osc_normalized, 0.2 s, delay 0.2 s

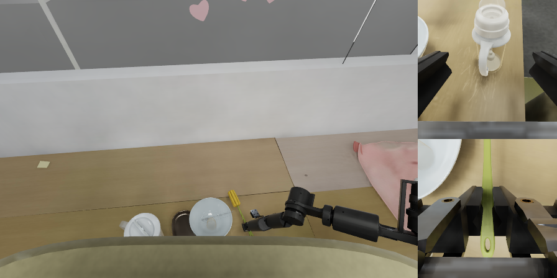R 416 -171 91, 24 24 -94, 33 -93 -15, 9. L 243 2 103, 20 -79 -58, -97 -25 0, 77. Base. Camera 117 -1 1008, 66 0 -75, 0 -100 0

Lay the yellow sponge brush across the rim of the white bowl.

[-0.001, -0.002, 0.007, 0.000, 0.000, 0.000, 0.85, 0.000, 0.000, 0.000, 0.000, 0.000, 0.000, -1.00, 0.000, 0.000, 0.000]
